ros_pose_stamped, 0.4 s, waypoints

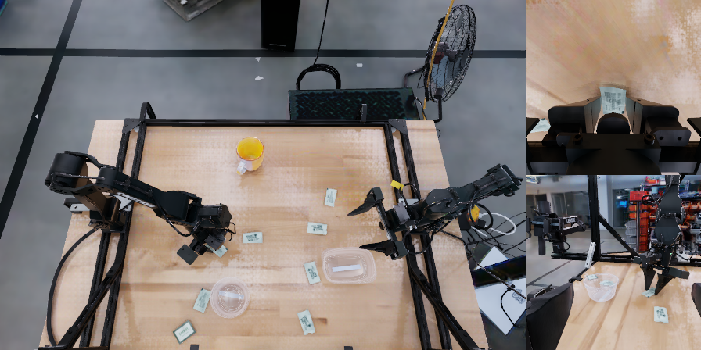R -70 -231 205, -24 97 2, 97 24 -1, 80. L -67 152 12, -22 -28 -93, 79 -62 0, 31. Camera -307 6 1039, 42 0 -91, 1 -100 0
right_pose: {position: {x: -0.0701, y: -0.2305, z: 0.2050}, orientation: {x: -0.436, y: -0.549, z: -0.437, w: 0.564}}
right_gripper: {position: 0.0798}
left_pose: {position: {x: -0.0673, y: 0.1522, z: 0.0121}, orientation: {x: 0.884, y: 0.430, z: -0.164, w: 0.080}}
left_gripper: {position: 0.0306}

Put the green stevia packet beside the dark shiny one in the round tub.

left_pose: {position: {x: -0.1714, y: 0.1144, z: 0.1099}, orientation: {x: 0.895, y: 0.304, z: -0.309, w: 0.103}}
left_gripper: {position: 0.0265}
